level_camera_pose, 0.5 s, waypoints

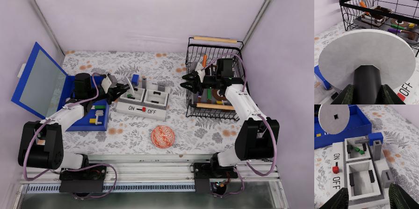R 152 689 517, -85 42 32, 36 1 93, 37. L -133 733 504, 84 27 48, 50 -1 -87, 26. Camera 937, 3 87 50, 100 -4 0
R538672379415542532536501593037 L467683376584527548550499413026

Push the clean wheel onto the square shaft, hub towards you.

R538672379415542532536501593038 L470689381561537570575502434015
